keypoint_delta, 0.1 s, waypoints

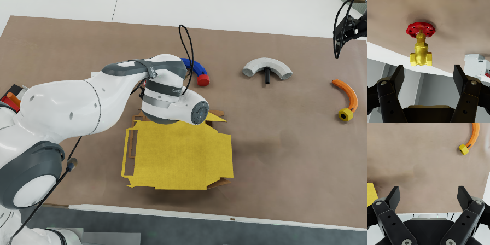R 456 584 489, 2 100 -1, 100 -2 -10, 87. L -114 876 581, -50 57 66, -69 20 -70, 70. Camera 965, 1 90 43, 100 -2 0

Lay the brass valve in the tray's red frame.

L502499507506498510500494501
